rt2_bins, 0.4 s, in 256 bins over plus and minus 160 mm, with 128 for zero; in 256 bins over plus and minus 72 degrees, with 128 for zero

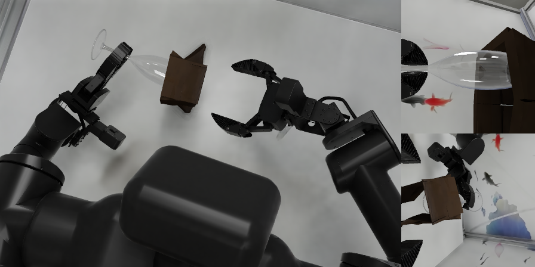R 337 34 261, 11 92 -37, 99 -12 2, 105. L 378 259 227, 78 -44 45, 47 -6 -88, 9. Camera 59 -5 1301, 17 5 -98, 27 -96 0

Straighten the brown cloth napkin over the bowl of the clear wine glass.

0 133 152 104 144 126 128 0 128 128 128 128 128 128 255
